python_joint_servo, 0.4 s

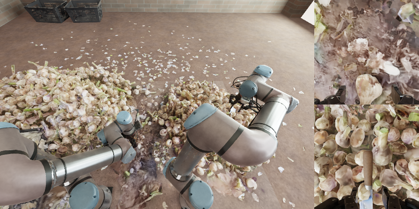R joints 43 -79 89 -99 -90 -12, 479 -595 237, -1 0 -100, 57 82 0, 45. L joints 43 -94 139 -135 -91 197, 337 106 48, 0 0 -100, -89 -45 0, 80. Camera -67 -54 964, 63 -2 -78, -2 -100 1
right.servo_j([0.745, -1.378, 1.557, -1.732, -1.570, -0.207])
right.gripper.move(0.045)
left.servo_j([0.758, -1.644, 2.419, -2.356, -1.580, 3.440])
left.gripper.move(0.080)

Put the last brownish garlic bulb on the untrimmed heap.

right.gripper.move(0.044)
left.servo_j([0.755, -1.566, 2.455, -2.469, -1.580, 3.438])
left.gripper.move(0.079)
